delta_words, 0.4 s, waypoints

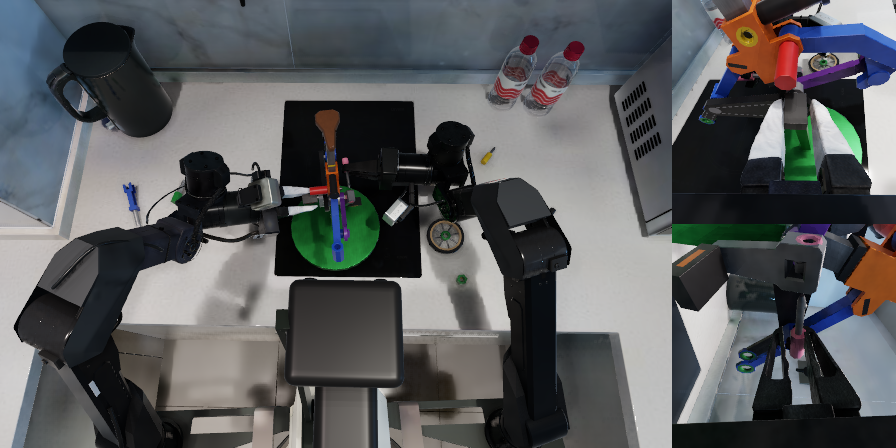R 18 750 370, -100 -2 4, 1 -99 -14, 10. L -57 723 295, 92 30 23, 17 21 -96, 15. Camera 929, -1 95 32, 100 1 0

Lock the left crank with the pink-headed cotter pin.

R left 1 near 5 tipaway 0 close 10 L right 0 tipaway 0 close 15
